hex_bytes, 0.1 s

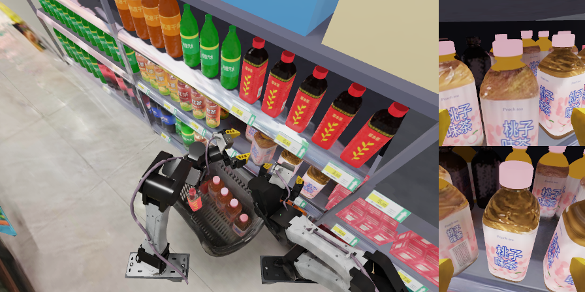R 233 723 371, 51 24 83, 86 -7 -51, 91. L 96 728 493, 93 -11 34, 35 3 -94, 93. Camera 1405, 1 83 55, 100 -1 0

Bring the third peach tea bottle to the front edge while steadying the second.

8008008007F680380405C8008008007F780C80F001
